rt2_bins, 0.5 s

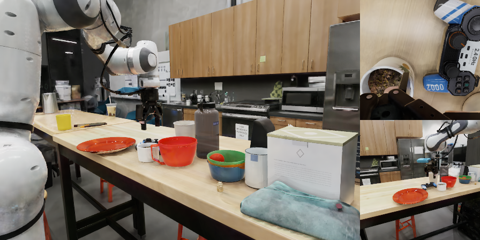R 582 117 102, -2 0 -100, 100 0 -2, 89. Camera -180 -481 282, 85 51 -15, 51 -86 -4

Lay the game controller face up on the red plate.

0 136 129 126 129 127 117 0
